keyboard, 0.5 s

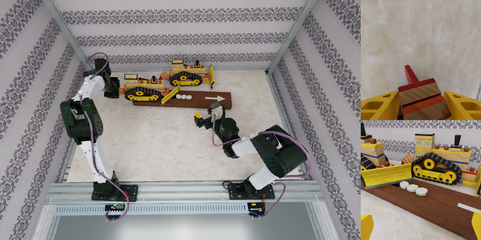R 114 717 461, -45 10 89, 89 -1 45, 93. L -363 751 613, -3 90 43, 2 -43 90, 41. Camera 848, -1 87 49, 100 1 0

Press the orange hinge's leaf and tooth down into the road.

R> x1 L> d3 r1 q1 j2 x2
